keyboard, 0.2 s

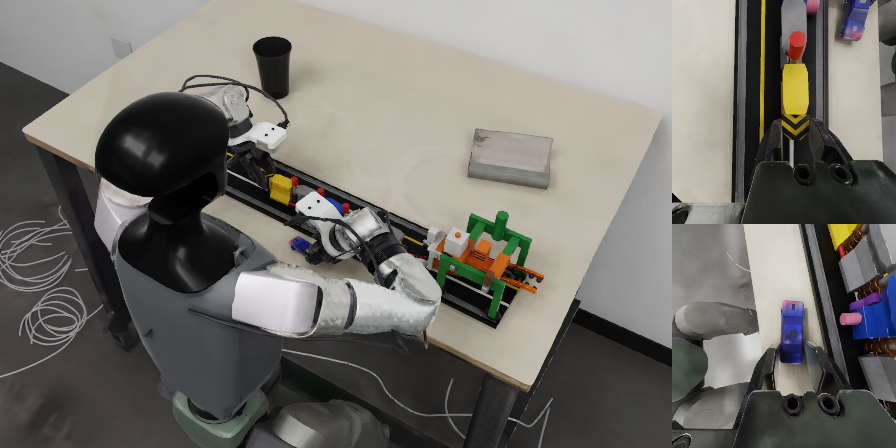R -36 907 767, -44 80 40, 67 0 74, 27. L -129 885 934, 40 88 -25, -53 0 -85, 26. Camera 923, 0 73 68, 100 0 0

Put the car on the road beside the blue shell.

R> x27 L> x26
